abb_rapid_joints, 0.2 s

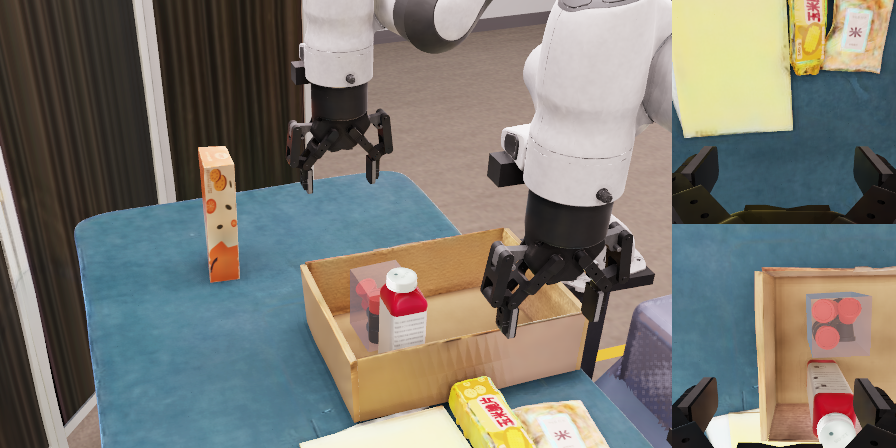R joints 7 -17 6 -138 2 121 54, 435 -151 289, -1 1 -100, -100 -4 1, 85. L joints -1 -41 1 -153 0 112 44, 330 249 320, 0 -1 -100, -100 -1 0, 85. Camera 704 811 810, -23 -83 -51, -96 26 0
T_ROB_R: MoveAbsJ [6.7,-16.7,5.6,-138.0,2.1,121.2,53.7], vmax, fine, tool0;
T_ROB_R: g_MoveTo 84.6;
T_ROB_L: MoveAbsJ [-0.7,-41.0,0.7,-152.6,-0.1,111.5,44.2], vmax, fine, tool0;
T_ROB_L: g_MoveTo 84.9;

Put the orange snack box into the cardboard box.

T_ROB_R: MoveAbsJ [4.7,-15.3,3.2,-135.4,0.8,120.2,50.4], vmax, fine, tool0;
